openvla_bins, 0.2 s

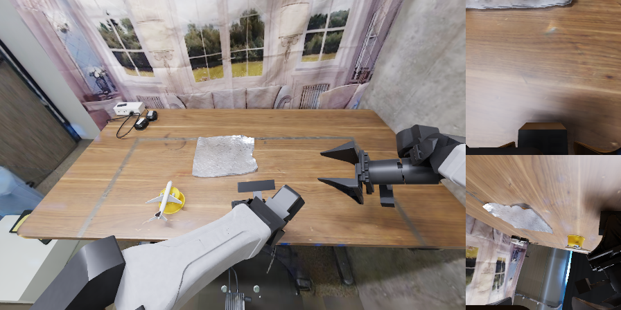R 236 28 461, -72 11 68, -31 83 -47, 74. L 62 224 532, -6 18 98, 100 -7 7, 74. Camera 572, -1 -69 -72

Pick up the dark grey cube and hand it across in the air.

128 128 128 128 128 128 254 128 128 128 128 128 128 129
